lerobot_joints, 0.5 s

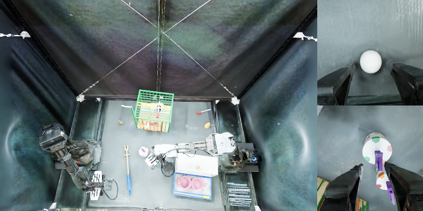R joints 3 24 -10 0 75 -125, -23 2 104, -1 0 -100, -62 78 0, 34. L joints -63 -9 57 23 36 -81, -181 323 17, 0 -27 -96, -100 0 -1, 54. Camera -216 10 1234, 44 -1 -90, 1 -100 2
{"right_j1.pos": 2.7, "right_j2.pos": 24.1, "right_j3.pos": -10.1, "right_j4.pos": 0.4, "right_j5.pos": 75.1, "right_j6.pos": -125.0, "right_grip.pos": 56, "left_j1.pos": -62.6, "left_j2.pos": -9.4, "left_j3.pos": 57.1, "left_j4.pos": 23.5, "left_j5.pos": 36.4, "left_j6.pos": -81.4, "left_grip.pos": 89}

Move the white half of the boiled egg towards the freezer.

{"right_j1.pos": 2.8, "right_j2.pos": 24.1, "right_j3.pos": -10.6, "right_j4.pos": 0.4, "right_j5.pos": 75.1, "right_j6.pos": -125.2, "right_grip.pos": 95, "left_j1.pos": -62.6, "left_j2.pos": -9.4, "left_j3.pos": 57.1, "left_j4.pos": 23.5, "left_j5.pos": 36.4, "left_j6.pos": -81.3, "left_grip.pos": 64}
